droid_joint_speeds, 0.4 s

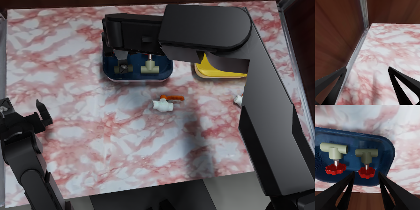R joints -85 8 114 -58 43 56 -46, 668 -88 91, 0 -2 -100, 26 96 -2, 55. L joints 9 -10 0 105 3 -1 -59, 599 257 117, 82 6 -57, -1 -99 -12, 99. Torso joints 80. Base. Camera 349 12 791, 15 -19 -97, -41 -90 12

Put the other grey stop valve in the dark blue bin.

[-0.33, 0.17, -0.12, -0.53, -0.16, 0.36, 0.02, 0.44, 0.00, 0.00, 0.00, 0.00, 0.00, 0.00, 0.00, 0.01, 0.000, 0.000, 0.000, 0.000]
